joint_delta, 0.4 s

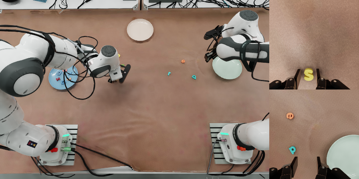R joints 13 -4 2 -144 -1 140 -9, 442 -404 155, 0 1 -100, 41 -91 -1, 44. L joints -22 25 -17 -133 21 155 57, 384 184 12, 0 0 -100, -90 43 0, 36. Camera -36 52 1027, 32 1 -95, -1 -100 -1

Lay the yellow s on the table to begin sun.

R500500500500500500500499 L502491498493499499501501
